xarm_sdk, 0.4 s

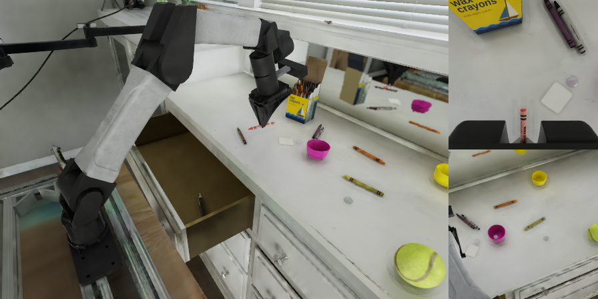R 496 62 48, 33 -5 -94, -12 -99 1, 5. Camera 30 -409 400, 48 68 -56, 82 -58 0
arm.set_servo_cartesian([495.8, 62.0, 48.2, 179.2, -19.4, -6.7])
arm.set_gripper_position(62)

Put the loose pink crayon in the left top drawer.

arm.set_servo_cartesian([497.3, 63.8, 62.1, 179.8, -20.8, -7.0])
arm.set_gripper_position(0)
